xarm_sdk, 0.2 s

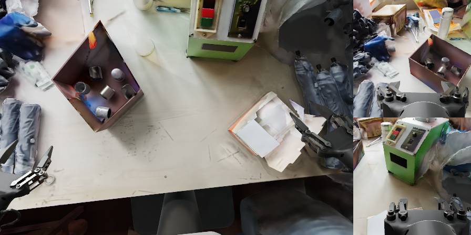R 300 -330 174, 75 30 -59, 41 -91 5, 54. L 286 323 176, 77 -24 -60, -26 -96 5, 89. Camera 296 -28 699, 4 0 -100, -11 -99 -1
right.set_servo_cartesian([299.6, -329.7, 174.0, 174.7, -53.7, 28.6])
right.set_gripper_position(517)
left.set_servo_cartesian([285.6, 323.3, 175.7, 175.3, -53.1, -11.3])
left.set_gripper_position(850)

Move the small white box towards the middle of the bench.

right.set_servo_cartesian([303.8, -326.4, 165.7, 168.3, -50.8, 43.1])
right.set_gripper_position(492)
